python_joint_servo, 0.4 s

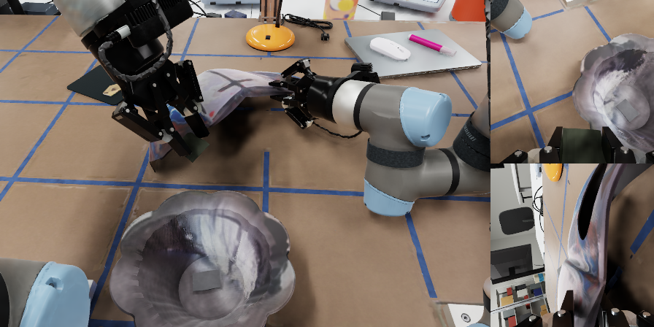R joints 99 -45 134 -245 -57 84, 507 -15 87, 67 66 -34, -33 -15 -93, 22. L joints -90 -73 -132 -83 61 120, 260 107 169, -26 -50 -82, -90 43 2, 38. Camera -68 11 481, 68 5 -73, 6 -100 -1
right.servo_j([1.724, -0.792, 2.338, -4.285, -0.990, 1.466])
right.gripper.move(0.022)
left.servo_j([-1.570, -1.273, -2.304, -1.447, 1.059, 2.087])
left.gripper.move(0.038)

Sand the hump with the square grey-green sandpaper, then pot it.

right.gripper.move(0.000)
left.servo_j([-1.999, -1.353, -2.172, -1.571, 1.347, 2.326])
left.gripper.move(0.000)
